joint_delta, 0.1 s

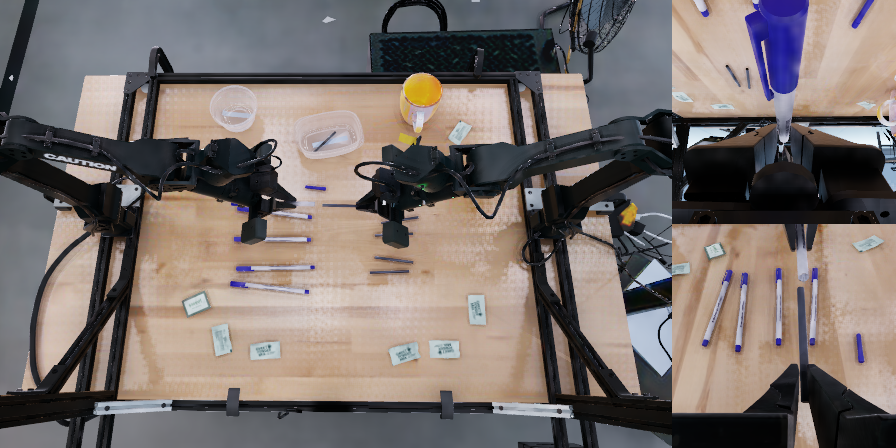R joints 3 81 49 -8 2 2, -7 -59 157, 1 77 -64, 100 -2 0, 4. L joints 1 77 46 -11 1 1, -2 77 154, 0 -76 -65, 100 -1 0, 8. Camera -309 -17 972, 31 1 -95, 1 -100 -1

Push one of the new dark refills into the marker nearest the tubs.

R501503501503503503496 L500500500500500500492
